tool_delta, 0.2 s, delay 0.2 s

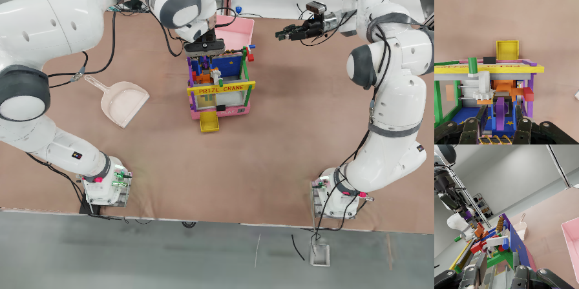R 275 794 766, -97 11 -21, -13 49 86, 35. L -42 714 574, 1 100 0, -99 1 -13, 35. Camera 1090, 1 95 32, 100 -1 0

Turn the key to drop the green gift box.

R489501490498496501499 L500500500500500500465
